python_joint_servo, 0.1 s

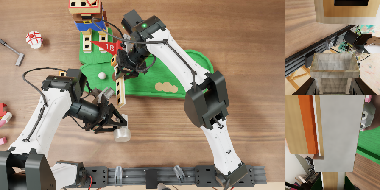R joints 34 137 126 -77 -39 33, 330 104 124, -33 55 -77, -7 -83 -56, 16. L joints -6 83 52 -80 55 0, 156 97 160, -28 -80 -54, 23 -60 77, 38. Camera 32 22 907, 28 1 -96, -1 -100 -1
right.servo_j([0.600, 2.383, 2.192, -1.341, -0.682, 0.570])
right.gripper.move(0.016)
left.servo_j([-0.107, 1.443, 0.913, -1.393, 0.952, -0.005])
left.gripper.move(0.038)

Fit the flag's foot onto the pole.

right.servo_j([0.600, 2.390, 2.207, -1.342, -0.685, 0.567])
right.gripper.move(0.000)
left.servo_j([-0.102, 1.482, 0.966, -1.381, 0.986, -0.003])
left.gripper.move(0.025)
